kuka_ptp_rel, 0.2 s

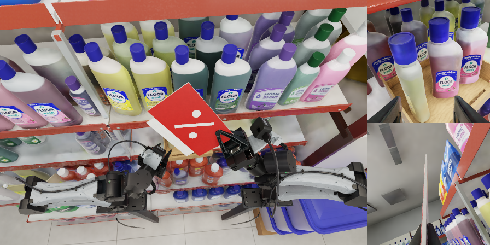R joints 77 51 37 61 6 25, 77 -50 504, 25 64 73, 93 5 -36, 3. L joints -86 32 27 -18 -52 -14, 147 112 229, 83 -50 -24, -53 -84 -8, 45. Camera -136 41 959, 48 -1 -88, -3 -100 -1

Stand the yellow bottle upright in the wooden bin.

R: PTP_REL {A1 -3.94, A2 -1.64, A3 -2.88, A4 -1.48, A5 -5.59, A6 0.60}
R: GRIP(0.0)
L: PTP_REL {A1 -9.24, A2 3.79, A3 4.53, A4 -14.24, A5 -5.87, A6 -14.23}
L: GRIP(86.6)
